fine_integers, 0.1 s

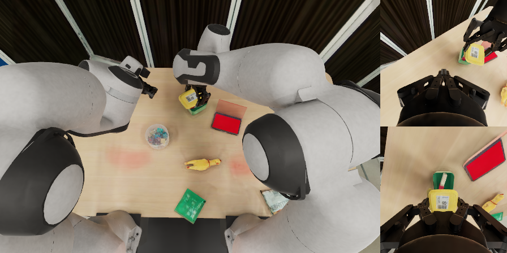R 519 -25 111, -16 21 -97, -82 -57 1, 72. L 531 138 145, 36 -43 -83, -66 -74 10, 1. Camera 77 -16 898, 37 0 -93, 2 -100 1
51922,-2517,11085,-26622,13930,3594,7194,53059,13766,14508,25877,-9430,7256,138

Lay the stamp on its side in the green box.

51976,-2768,10969,-26561,13911,3583,6000,53060,13730,14483,25860,-9443,7272,0
